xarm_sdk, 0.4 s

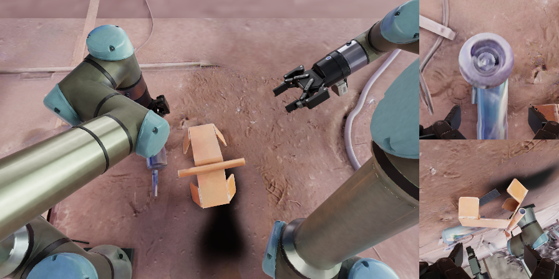R 444 -178 199, -38 81 -44, -90 -20 40, 80. L 416 206 121, 0 0 -100, 21 -98 0, 87. Camera 76 8 766, 40 1 -92, 1 -100 -1
right.set_servo_cartesian([444.0, -177.7, 198.5, 138.3, 53.5, -112.9])
right.set_gripper_position(774)
left.set_servo_cartesian([416.4, 206.5, 121.0, -179.9, -0.1, 12.0])
left.set_gripper_position(846)

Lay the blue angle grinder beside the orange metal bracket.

right.set_servo_cartesian([444.0, -177.7, 198.5, 138.2, 53.5, -113.0])
right.set_gripper_position(775)
left.set_servo_cartesian([416.3, 206.5, 152.0, -179.9, -0.1, 12.0])
left.set_gripper_position(850)
